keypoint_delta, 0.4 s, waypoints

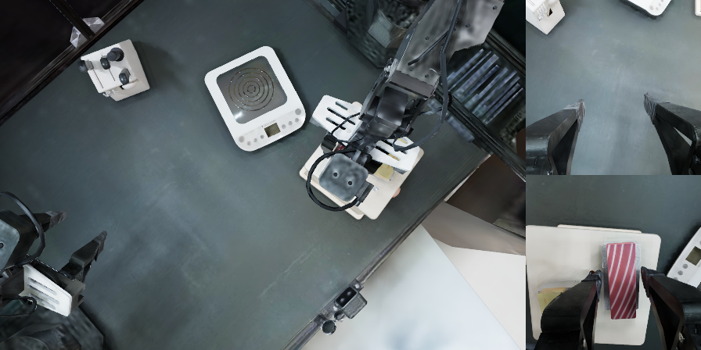R 127 577 104, -15 96 -25, -85 0 52, 36. L -262 517 -5, 32 75 58, 88 -1 -47, 61. Camera 717, 0 99 13, 100 0 0

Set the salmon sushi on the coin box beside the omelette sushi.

R498510498518503501489502517 L501500500503500497495500501
